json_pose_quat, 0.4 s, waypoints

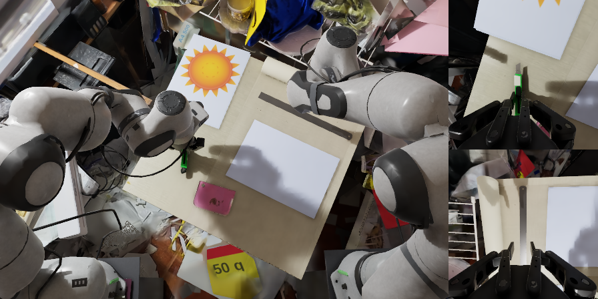R 519 -269 102, 0 0 -100, -87 48 0, 42. L 400 125 31, 0 0 -100, -8 -100 0, 18. Camera 3 14 1207, 32 -1 -95, -3 -100 0
{"right": {"position": [0.519, -0.269, 0.102], "rotation": [0.001, -0.508, 0.862, -0.002], "gripper": 0.042}, "left": {"position": [0.400, 0.125, 0.031], "rotation": [0.001, 0.999, -0.040, 0.002], "gripper": 0.018}}

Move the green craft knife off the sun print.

{"right": {"position": [0.520, -0.269, 0.102]}, "left": {"position": [0.399, 0.125, 0.015], "rotation": [0.001, 0.999, -0.041, 0.001], "gripper": 0.004}}
